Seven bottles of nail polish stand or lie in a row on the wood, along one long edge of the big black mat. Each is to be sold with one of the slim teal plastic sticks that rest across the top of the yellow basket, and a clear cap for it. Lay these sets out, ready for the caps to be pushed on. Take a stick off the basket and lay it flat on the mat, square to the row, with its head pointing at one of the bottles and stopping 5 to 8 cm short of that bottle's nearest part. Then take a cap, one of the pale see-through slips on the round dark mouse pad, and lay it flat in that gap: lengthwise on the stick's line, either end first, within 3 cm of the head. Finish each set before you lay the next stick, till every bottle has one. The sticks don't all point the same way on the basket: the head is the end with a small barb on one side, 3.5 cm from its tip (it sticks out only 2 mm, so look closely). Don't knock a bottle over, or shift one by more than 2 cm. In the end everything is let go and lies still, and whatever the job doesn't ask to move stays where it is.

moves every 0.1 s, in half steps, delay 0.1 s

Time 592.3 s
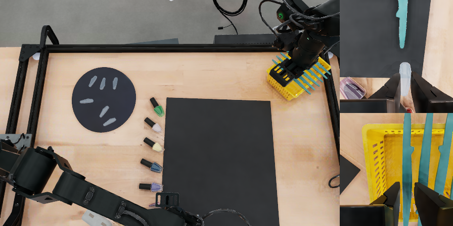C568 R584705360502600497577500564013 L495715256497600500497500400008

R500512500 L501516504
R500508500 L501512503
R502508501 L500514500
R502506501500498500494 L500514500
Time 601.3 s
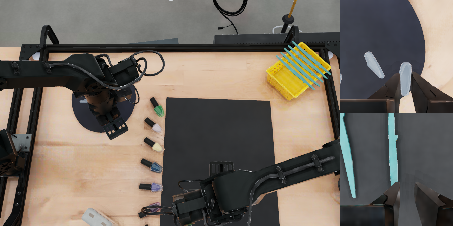C568 R529711273504600501504499600013 L455713332499600498551499414008

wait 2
R500500506
R497496527500504500500
R497494554500510500500
R500490582500516500500
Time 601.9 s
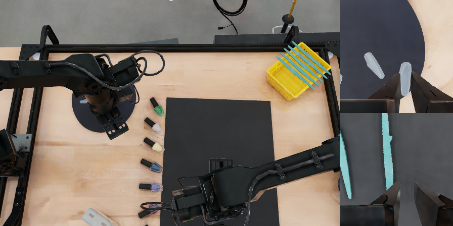C568 R529710277504600501506499600013 L455712332499600498551499414008

R504488607500520500500
R512486627500524500500
R525486639500526500500
R538484648502528501500
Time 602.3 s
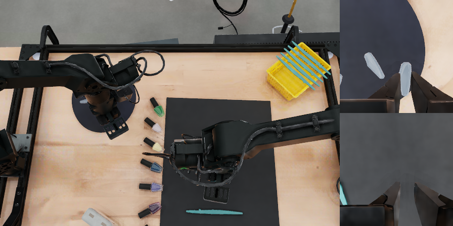C568 R530708298504600500521499598013 L455712332499600498551499414008

R554484651502530501500
R569482650500534500500
R582484644499534502500
R597486632500534500500
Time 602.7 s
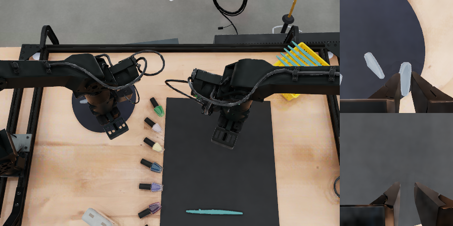C568 R541704328504600499542499591013 L455712332499600498551499414008

R608488619500532500500
R611488603500532500500
R613490585500530500500
R608490568500528500500
